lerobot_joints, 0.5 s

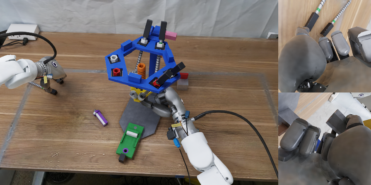R joints -64 -20 -22 -101 -9 12 -6, 527 22 168, 27 95 -16, -96 27 0, 31, tips -31 -146 235, -29 -189 237, -7 -141 131, 15 -145 126, 32 -144 124. L joints 7 61 61 -78 56 -22 -18, 637 386 59, 18 43 -88, 92 -39 0, 37, tips -51 137 238, -49 183 238, -18 134 146, 1 139 144, 16 150 121. Camera 2 10 853, 61 3 -79, 5 -100 1
{"right_j1.pos": -64.3, "right_j2.pos": -19.7, "right_j3.pos": -21.8, "right_j4.pos": -100.5, "right_j5.pos": -8.6, "right_j6.pos": 12.0, "right_j7.pos": -6.4, "right_grip.pos": 33, "right_thumb_x.pos": -30.7, "right_thumb_y.pos": -146.3, "right_thumb_z.pos": 234.6, "right_index_x.pos": -28.6, "right_index_y.pos": -188.7, "right_index_z.pos": 237.0, "right_middle_x.pos": -6.7, "right_middle_y.pos": -140.7, "right_middle_z.pos": 131.4, "right_ring_x.pos": 15.2, "right_ring_y.pos": -145.2, "right_ring_z.pos": 126.4, "right_little_x.pos": 31.7, "right_little_y.pos": -144.2, "right_little_z.pos": 124.2, "left_j1.pos": 6.5, "left_j2.pos": 61.4, "left_j3.pos": 60.8, "left_j4.pos": -77.8, "left_j5.pos": 56.2, "left_j6.pos": -22.2, "left_j7.pos": -18.4, "left_grip.pos": 39, "left_thumb_x.pos": -50.7, "left_thumb_y.pos": 137.5, "left_thumb_z.pos": 238.3, "left_index_x.pos": -48.7, "left_index_y.pos": 182.5, "left_index_z.pos": 238.4, "left_middle_x.pos": -17.5, "left_middle_y.pos": 134.4, "left_middle_z.pos": 146.0, "left_ring_x.pos": 1.3, "left_ring_y.pos": 138.5, "left_ring_z.pos": 143.5, "left_little_x.pos": 16.1, "left_little_y.pos": 149.7, "left_little_z.pos": 121.4}

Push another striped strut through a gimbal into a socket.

{"right_j1.pos": -64.3, "right_j2.pos": -19.7, "right_j3.pos": -21.8, "right_j4.pos": -100.5, "right_j5.pos": -8.6, "right_j6.pos": 12.0, "right_j7.pos": -6.3, "right_grip.pos": 0, "right_thumb_x.pos": -30.8, "right_thumb_y.pos": -146.2, "right_thumb_z.pos": 234.6, "right_index_x.pos": -28.4, "right_index_y.pos": -187.9, "right_index_z.pos": 236.8, "right_middle_x.pos": -6.7, "right_middle_y.pos": -140.7, "right_middle_z.pos": 131.4, "right_ring_x.pos": 15.2, "right_ring_y.pos": -145.2, "right_ring_z.pos": 126.3, "right_little_x.pos": 31.7, "right_little_y.pos": -144.1, "right_little_z.pos": 124.4, "left_j1.pos": 6.7, "left_j2.pos": 61.1, "left_j3.pos": 61.0, "left_j4.pos": -77.1, "left_j5.pos": 56.6, "left_j6.pos": -22.3, "left_j7.pos": -18.0, "left_grip.pos": 41, "left_thumb_x.pos": -50.6, "left_thumb_y.pos": 137.8, "left_thumb_z.pos": 238.2, "left_index_x.pos": -48.6, "left_index_y.pos": 182.2, "left_index_z.pos": 238.3, "left_middle_x.pos": -17.5, "left_middle_y.pos": 134.4, "left_middle_z.pos": 146.0, "left_ring_x.pos": 1.3, "left_ring_y.pos": 138.5, "left_ring_z.pos": 143.5, "left_little_x.pos": 16.1, "left_little_y.pos": 149.6, "left_little_z.pos": 121.4}
